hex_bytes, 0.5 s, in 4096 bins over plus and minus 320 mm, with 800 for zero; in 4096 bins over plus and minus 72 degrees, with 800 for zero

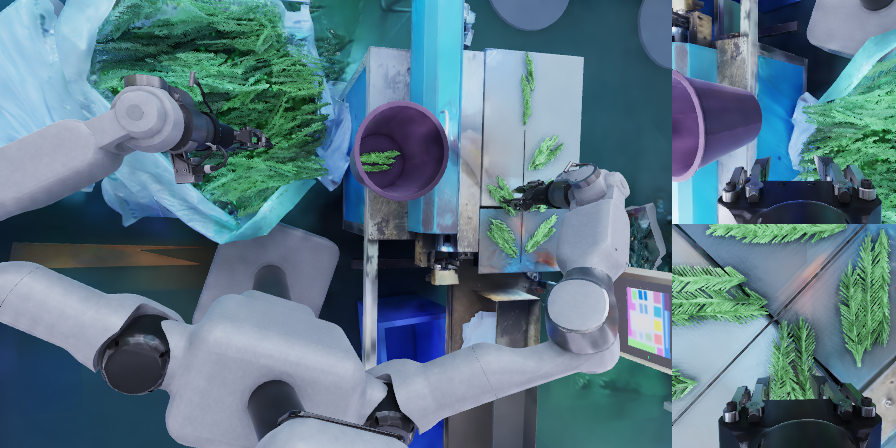R 688 949 23, 0 100 0, -70 0 -71, 42. L -23 823 131, 52 85 2, -85 52 -4, 49. Camera 1717, 18 98 -5, 98 -18 0

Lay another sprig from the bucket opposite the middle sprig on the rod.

8027FD8058018048015938008008008008008006FC
